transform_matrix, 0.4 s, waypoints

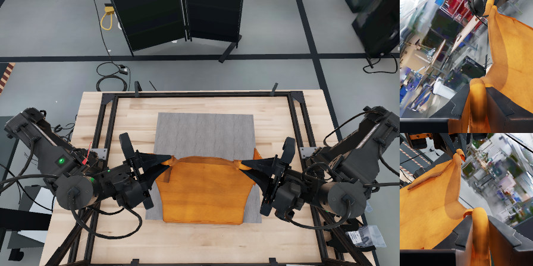R -118 -90 435, 41 90 -12, 62 -17 76, 12. L -102 93 431, 41 -90 -14, -60 -15 -78, 12. Camera -258 13 926, 42 0 -91, -1 -100 -1
right matrix: -0.670 0.621 0.407 -0.118 0.388 -0.175 0.905 -0.090 0.633 0.764 -0.124 0.435; gripper: 0.012
left matrix: -0.687 -0.601 0.410 -0.102 -0.405 -0.153 -0.902 0.093 0.604 -0.785 -0.138 0.431; gripper: 0.012

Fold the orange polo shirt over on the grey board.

right matrix: -0.654 0.640 0.404 -0.104 0.385 -0.178 0.905 -0.091 0.651 0.748 -0.130 0.418; gripper: 0.000
left matrix: -0.673 -0.617 0.407 -0.088 -0.411 -0.146 -0.900 0.093 0.615 -0.773 -0.155 0.413; gripper: 0.000
